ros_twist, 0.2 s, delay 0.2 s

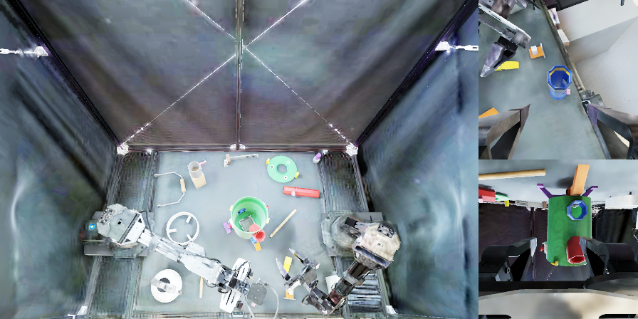R -108 -179 135, 80 56 -23, -57 82 0, 59. L -231 -31 242, -20 -46 -86, -92 38 1, 62. Camera -248 10 1228, 45 -1 -89, 0 -100 1

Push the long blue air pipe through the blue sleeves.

right_twist: {linear: {x: 0.000, y: 0.000, z: 0.000}, angular: {x: 0.00, y: 0.00, z: 0.00}}
right_gripper: {position: 0.059}
left_twist: {linear: {x: -0.014, y: -0.028, z: -0.058}, angular: {x: 0.00, y: 0.00, z: 0.00}}
left_gripper: {position: 0.063}
